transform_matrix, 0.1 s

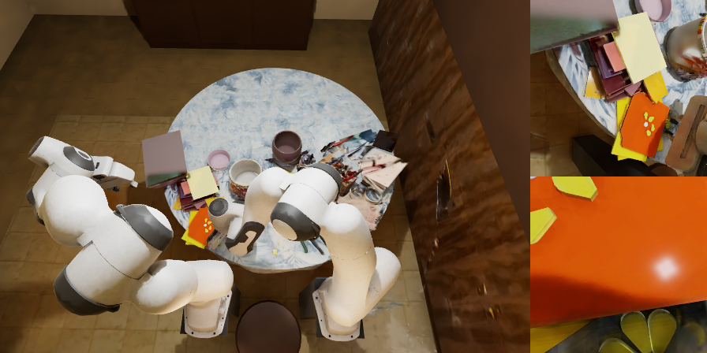R 248 194 12, 0 0 -100, 83 -56 0, 28. L 313 525 307, 0 -47 -88, -2 -88 47, 78. Camera -106 29 1221, 46 1 -89, 2 -100 0
right matrix: 0.565 0.825 -0.002 0.248 0.825 -0.565 0.004 0.194 0.002 -0.004 -1.000 0.012; gripper: 0.028
left matrix: 1.000 -0.019 -0.002 0.313 -0.018 -0.881 -0.472 0.525 0.007 0.472 -0.881 0.307; gripper: 0.078

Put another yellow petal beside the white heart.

right matrix: 0.564 0.826 -0.002 0.248 0.826 -0.564 0.004 0.195 0.002 -0.004 -1.000 0.012; gripper: 0.013
